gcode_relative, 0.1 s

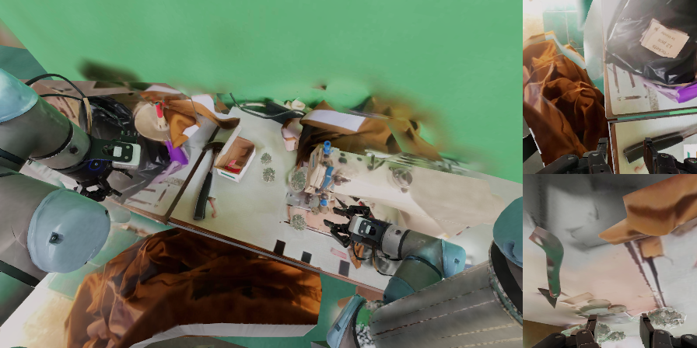R 410 -232 39, 57 58 -57, -71 71 1, 47. L 427 302 264, 17 0 -99, 88 -46 15, 40. Camera 144 -5 756, 51 -2 -86, -4 -100 0

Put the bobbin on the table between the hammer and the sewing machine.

T1 G91 G1 X5.2 Y6.0 Z-4.0 A0.0 B0.0 C0.0 S46.6
T2 G91 G1 X0.0 Y0.0 Z0.0 A0.0 B0.0 C0.0 S39.3
